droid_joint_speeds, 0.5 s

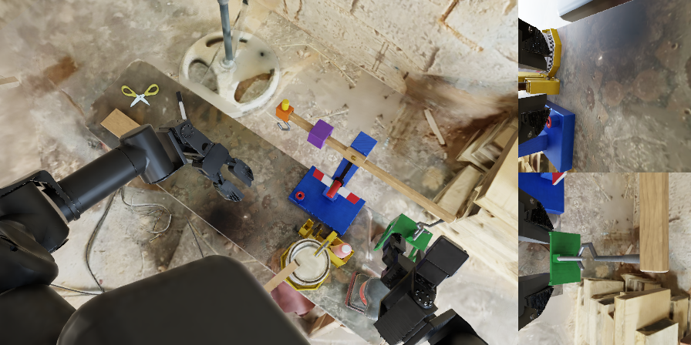R joints -16 -52 48 -122 -81 20 -62, 438 -188 231, 70 -3 -71, -4 -100 0, 36. L joints 177 142 166 -79 171 6 67, 360 221 114, 7 -69 -72, 100 9 1, 27. Camera 148 18 995, 29 21 -93, 58 -81 0

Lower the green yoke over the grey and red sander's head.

[0.00, 0.00, 0.00, 0.00, 0.00, 0.00, 0.00, 0.57, 0.07, -0.26, -0.07, -0.07, 0.09, -0.14, -0.13, 0.67]
